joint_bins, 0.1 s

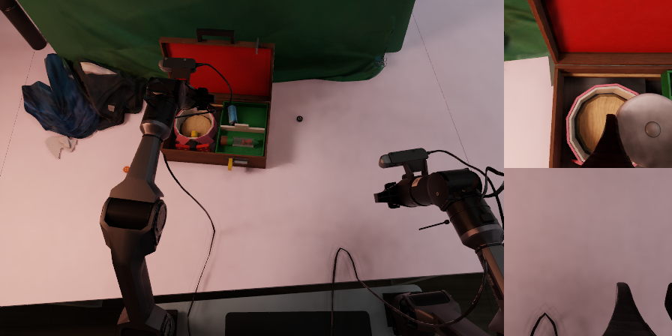R joints 3 68 -51 2 60 -4, 246 -278 166, 30 2 -95, 9 -100 0, 32. L joints -8 123 -117 2 56 -2, 548 195 176, 53 -8 -84, -15 -99 0, 50. Camera -2 56 903, 42 -1 -91, -7 -100 -2

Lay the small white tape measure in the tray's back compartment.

128 128 128 128 128 128 83 123 131 125 129 127 125 109
